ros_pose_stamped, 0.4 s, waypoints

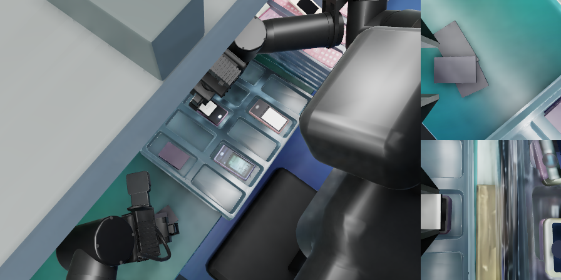R 413 -98 40, 21 9 -97, 1 -100 -9, 41. L 269 250 65, 1 -6 -100, -66 -75 4, 57. Camera 146 206 944, 18 -24 -95, -80 -60 0
right_pose: {position: {x: 0.4130, y: -0.0975, z: 0.0402}, orientation: {x: -0.993, y: 0.001, z: -0.108, w: 0.047}}
right_gripper: {position: 0.0413}
left_pose: {position: {x: 0.2690, y: 0.2503, z: 0.0650}, orientation: {x: 0.935, y: -0.354, z: 0.015, w: 0.027}}
left_gripper: {position: 0.0569}

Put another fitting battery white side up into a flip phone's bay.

right_pose: {position: {x: 0.4125, y: -0.0989, z: 0.0381}, orientation: {x: -0.993, y: 0.001, z: -0.108, w: 0.046}}
right_gripper: {position: 0.0357}
left_pose: {position: {x: 0.2692, y: 0.2505, z: 0.0652}, orientation: {x: 0.935, y: -0.354, z: 0.015, w: 0.027}}
left_gripper: {position: 0.0579}
